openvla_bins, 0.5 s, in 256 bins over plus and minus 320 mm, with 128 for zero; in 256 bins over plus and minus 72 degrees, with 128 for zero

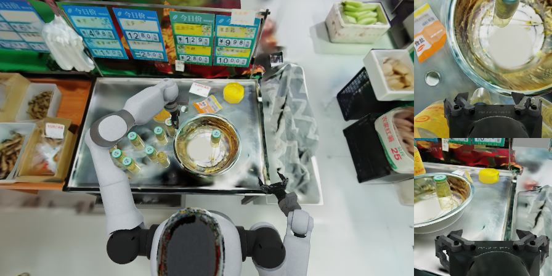R 313 186 1121, -21 -54 82, 97 -23 10, 102. L -161 -89 1226, 6 39 92, -2 92 -39, 84. Camera 1297, 0 -38 -92

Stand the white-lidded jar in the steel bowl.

128 128 128 128 128 128 255 110 124 130 129 122 127 212
